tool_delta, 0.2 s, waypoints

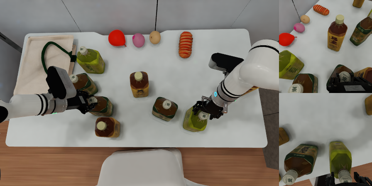R 206 657 91, -7 97 -21, 95 0 -30, 54. L -206 656 144, 42 87 24, 50 -1 -87, 29. Camera 848, -4 97 25, 100 4 0

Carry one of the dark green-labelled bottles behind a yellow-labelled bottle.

R501500500500500500499 L509500490501501501471
